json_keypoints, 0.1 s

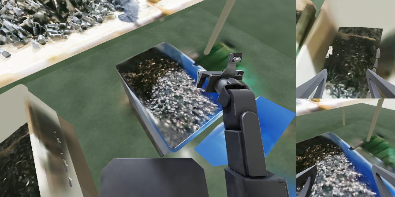R 557 -220 -7, 93 3 -38, 2 -100 -3, 99. L 200 681 -64, 36 44 -82, 77 -63 0, 69. Base. Camera 220 24 381, 50 0 -87, 0 -100 -1
{"right": {"points": [445.7, -222.7, 38.2, 555.9, -160.1, -5.4, 557.8, -279.3, -8.5]}, "left": {"points": [155.8, 628.0, 34.2, 233.9, 653.1, -64.0, 165.2, 709.3, -64.1]}, "base": [0.0, 0.0, 0.000]}

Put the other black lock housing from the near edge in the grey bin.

{"right": {"points": [445.7, -222.7, 38.2, 555.9, -159.9, -5.4, 557.8, -279.7, -8.5]}, "left": {"points": [151.9, 626.1, 33.7, 230.3, 650.9, -64.6, 160.3, 707.7, -64.8]}}
